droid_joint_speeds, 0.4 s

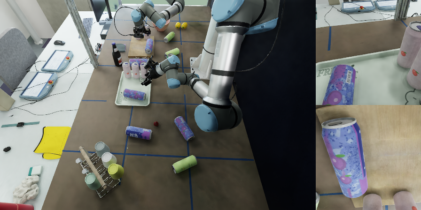R joints 43 -39 82 -126 100 -36, 563 -266 150, -7 -53 -85, 99 -13 0, 88. L joints -29 -99 -106 -131 -71 -57, 517 283 130, 68 -16 -72, -23 -97 0, 88. Camera 379 1110 1009, 2 -57 -82, -100 -3 -1

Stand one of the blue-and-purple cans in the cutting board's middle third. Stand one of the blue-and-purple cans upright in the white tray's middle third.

[-0.10, -0.07, 0.03, 0.15, 0.00, 0.07, 0.00, -0.17, -0.04, 0.22, -0.07, -0.28, 0.08, 0.00]
